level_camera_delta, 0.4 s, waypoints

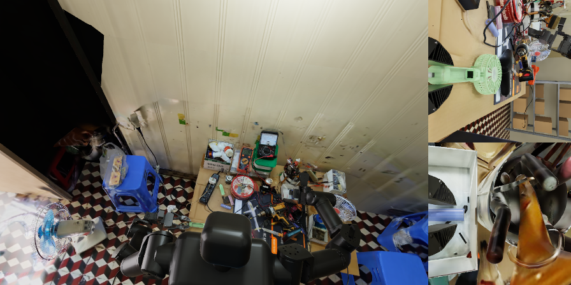R 543 1395 533, 6 91 41, 99 0 -14, 24. L -114 1410 342, 97 21 -10, -10 0 -99, 25. Camera 1435, 2 84 55, 100 -3 0

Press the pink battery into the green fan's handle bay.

R500457491500500500501 L500500500500500500475
